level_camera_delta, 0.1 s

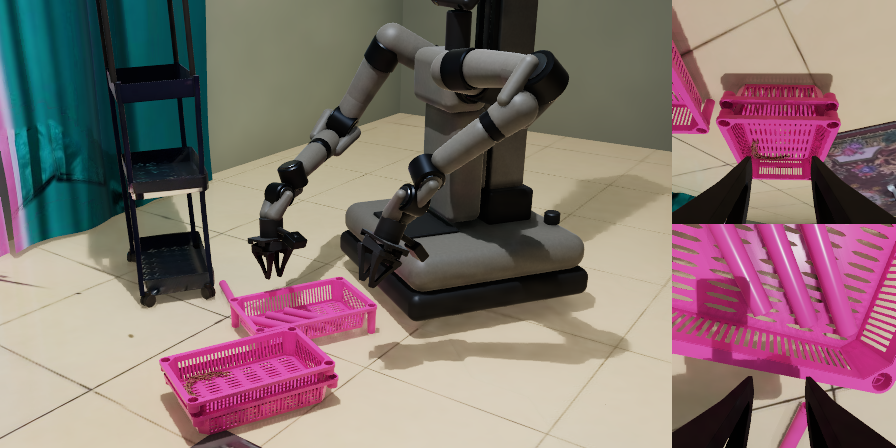R -150 761 1741, 3 98 -19, -74 -11 -67, 32. L 67 667 1497, -39 89 -21, 47 0 -88, 37. Camera 881, 0 34 94, 100 0 0

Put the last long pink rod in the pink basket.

R471505518497513501502 L500500500500500500501
